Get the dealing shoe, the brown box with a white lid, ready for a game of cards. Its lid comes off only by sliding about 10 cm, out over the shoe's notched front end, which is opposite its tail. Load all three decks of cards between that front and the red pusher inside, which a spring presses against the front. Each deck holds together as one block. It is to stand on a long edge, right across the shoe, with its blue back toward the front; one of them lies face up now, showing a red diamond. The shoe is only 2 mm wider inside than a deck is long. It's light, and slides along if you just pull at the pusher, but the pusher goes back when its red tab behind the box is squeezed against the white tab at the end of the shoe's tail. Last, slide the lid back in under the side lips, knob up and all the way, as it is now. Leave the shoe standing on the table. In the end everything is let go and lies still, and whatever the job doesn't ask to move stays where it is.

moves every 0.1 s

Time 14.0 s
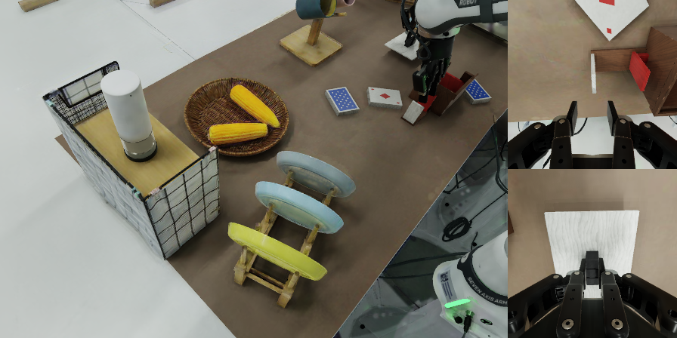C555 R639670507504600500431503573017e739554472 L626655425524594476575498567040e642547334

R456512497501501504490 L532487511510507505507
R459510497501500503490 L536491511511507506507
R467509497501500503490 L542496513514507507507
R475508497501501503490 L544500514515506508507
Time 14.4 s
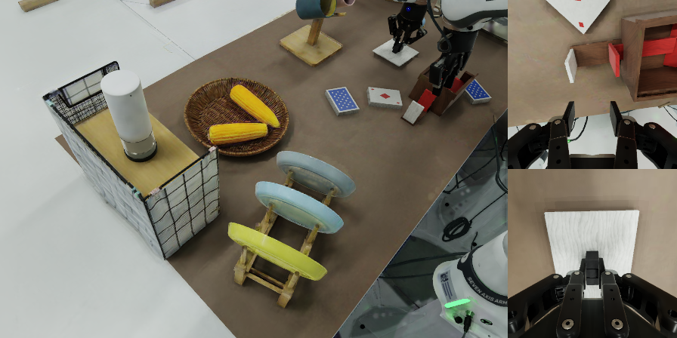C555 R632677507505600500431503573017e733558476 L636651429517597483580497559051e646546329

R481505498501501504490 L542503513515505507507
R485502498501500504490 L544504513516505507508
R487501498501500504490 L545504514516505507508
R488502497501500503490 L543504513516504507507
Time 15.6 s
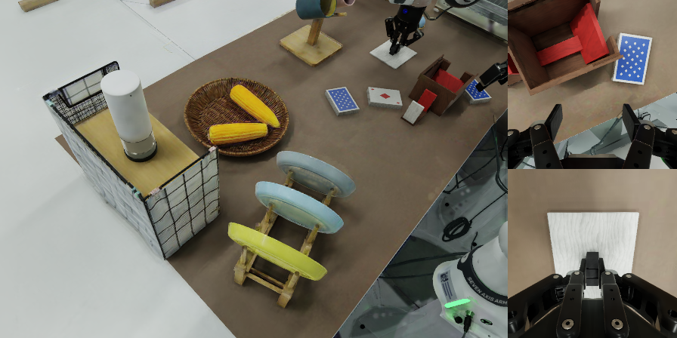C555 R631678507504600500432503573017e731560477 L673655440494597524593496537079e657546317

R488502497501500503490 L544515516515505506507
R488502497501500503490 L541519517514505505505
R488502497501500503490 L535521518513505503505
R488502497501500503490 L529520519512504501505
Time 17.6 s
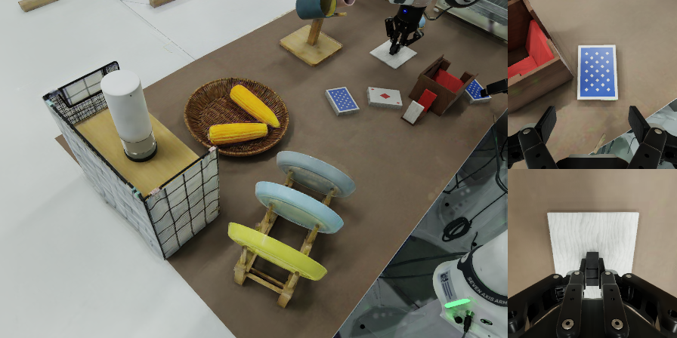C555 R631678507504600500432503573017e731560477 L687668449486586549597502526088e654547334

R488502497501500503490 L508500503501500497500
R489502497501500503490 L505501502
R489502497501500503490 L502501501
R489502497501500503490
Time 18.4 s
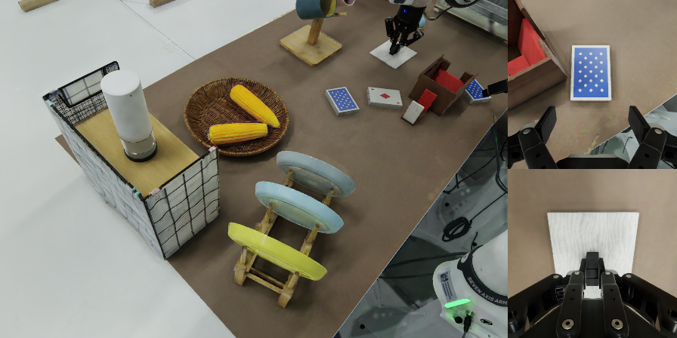C555 R631678507504600500432503573017e731560477 L689669450488586549597499525088e653548335

R489502497501500503490
R489502497501500503490
R489502497501500503490
R489502497501500503490
R489502497501500503514 L497504503497500499500
R489502497501500503500 L495509506494500499500
R489501497501500503524 L494517509493500498500
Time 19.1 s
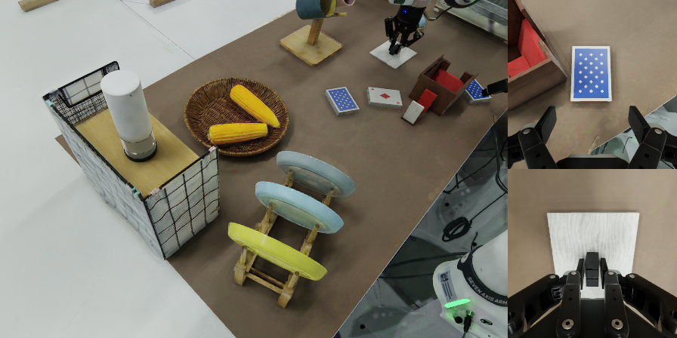C555 R631679507504600500432503573027e731560477 L689669450488587549597499526088e652548337

R489500497501500503518 L493525512492500498500
R491495498501500503510 L493529513493501499500
R494495498 L495530513494501500500
R497494499 L498528511496500500500
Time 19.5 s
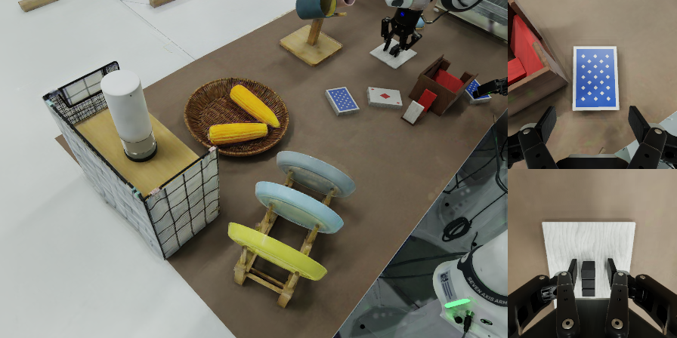C555 R628680506502600500431501573041e730561477 L686675453490589545597498525088e646550344

R499493500 L500525510497500500500
R500494500 L501518507
R502495500 L501511505
R503496499 L500507503
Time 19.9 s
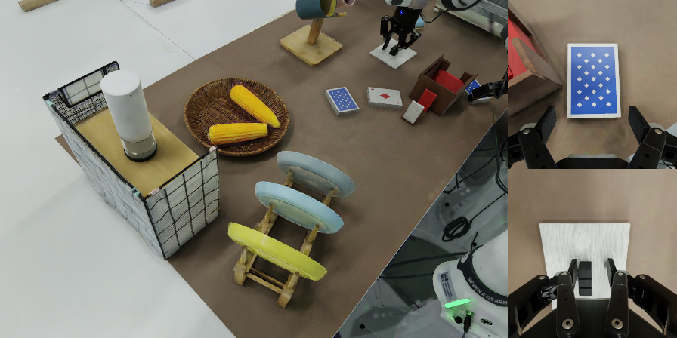C555 R627679506501600501431500573041e730561477 L687679455492589544597497524088e642552350

R503497498 L499505502498499502500
R503497498 L498504501499499503460
R504497498 L497505500499499503460
R504498498 L499504500499499502460
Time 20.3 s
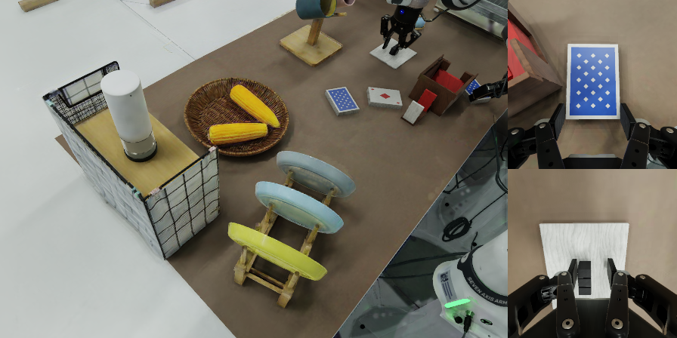C555 R627679506500600501432500573041e730560477 L687679456490589544597498525068e642553351

R504499498 L499503500499499501460
R505500498 L499503500499500500460
R505501499 L499503499499500500460
R504501499 L500497499499500500460
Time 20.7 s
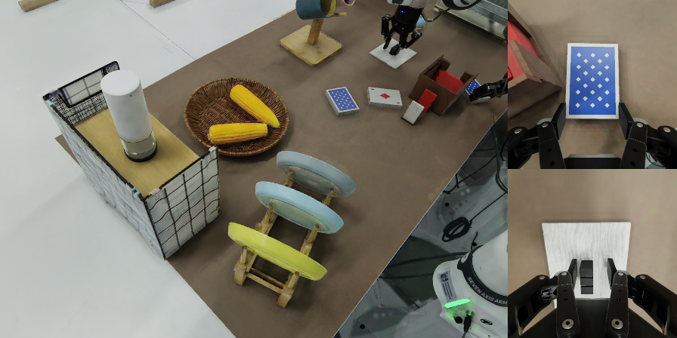C555 R628679506501600501432500573041e730560476 L687679456490589544597499525066e643553351

R502500500 L501490498
L504475498499501499490
L507461498499503499490
L505459499500503500490
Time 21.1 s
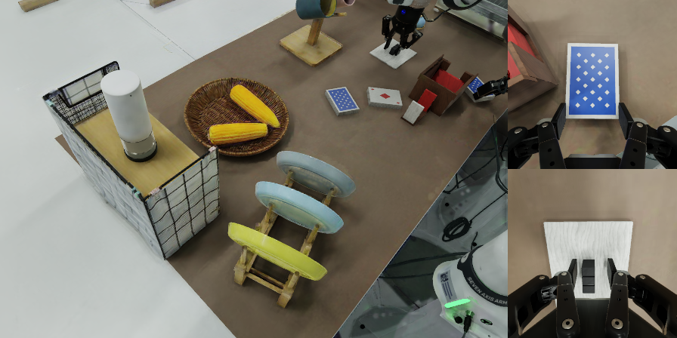C555 R628678506501600500432500573041e730560476 L689676456493591540596496526066e644552349

L503451500502504501490
L502448498503504501490
L499455497503504502490
L496453496504504503490
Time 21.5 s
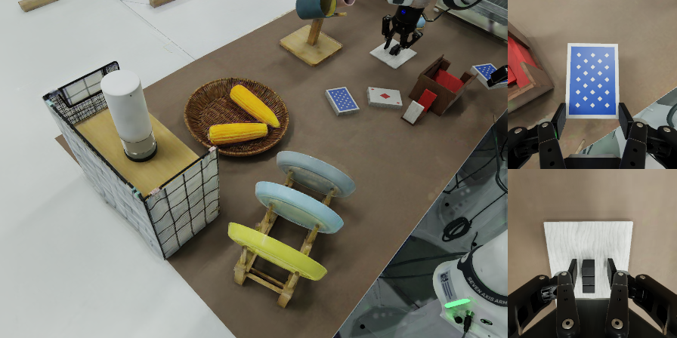C555 R628678506501600501432500573041e730560476 L693663457497592540597493524066e650549339

L494451494503505502490
L492457494503504502490
L478462492503508499490
L464469490502511495490
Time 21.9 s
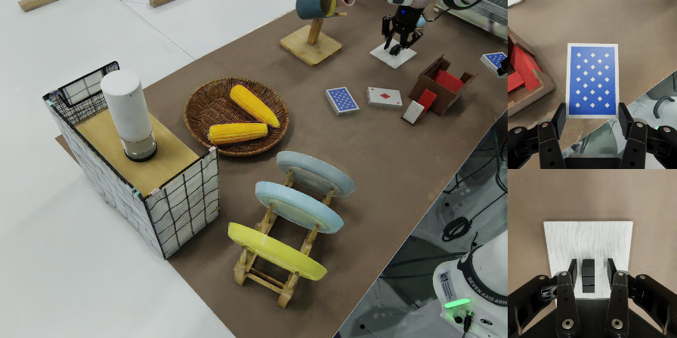C555 R628678506501600501432500573041e730560476 L693653456502592539598490519066e657547329

L460477490501511494490
L452482490501513492490
L452486489501514491490
L457488489501514491490
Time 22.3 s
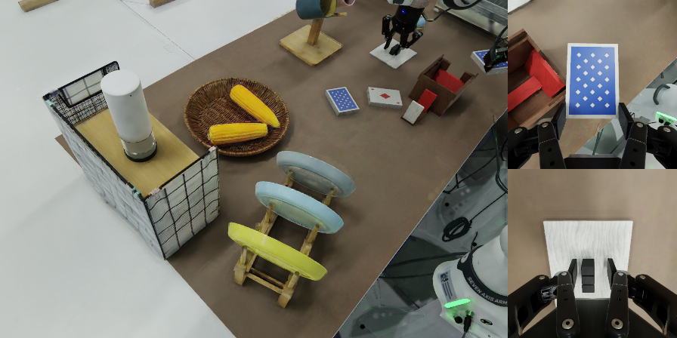C555 R628678506501600500432500573041e731560476 L680650454516592536597479508066e655546324

R499495500 L456488489501514490490
R499491500501500501500 L456486489501515489490
R499488500 L461486490502513489490
R499481499502500502500 L460484491502514488490
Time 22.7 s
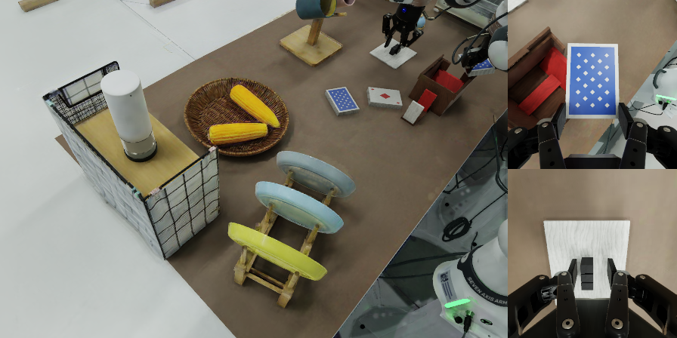C555 R628677506500600501432499573041e731559476 L667650451531590530595468497066e652545323

R500477498503500503500 L460483492502514487490
R501477497503499503500 L464483495502513488490
R503473486504499504500 L461483497502513487490
R504470476505499505500 L459485499502514486490
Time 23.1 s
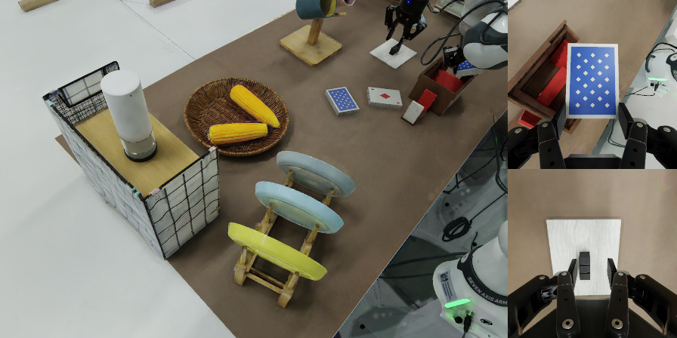C555 R627669506497600504431495572041e735556473 L656647447545586522589457487066e648545324

R504472473506499506500 L462487501502513487490
R503472466507499507500 L461488503502513487490
R503474462508500508500 L463489504502512487490
R502476458508501509500 L463488504502512487490
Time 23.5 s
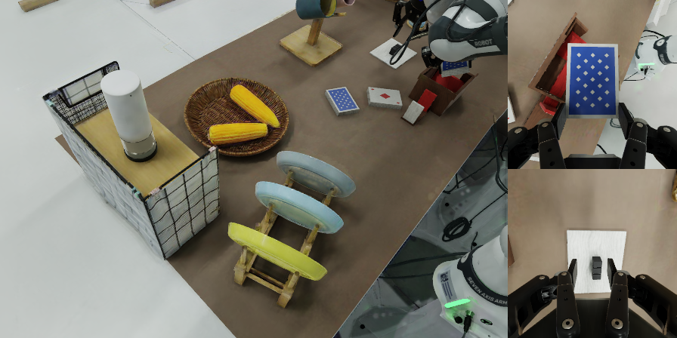C555 R627661496492599508429489569041e741552466 L644646444558580514581446478066e642546330

R503483468507502508500 L471489505503509490490
R503482469508502508500 L469489505503510490490
R502481470509501509500 L468489503503511489490
R501478465510501509500 L463488501502512488490
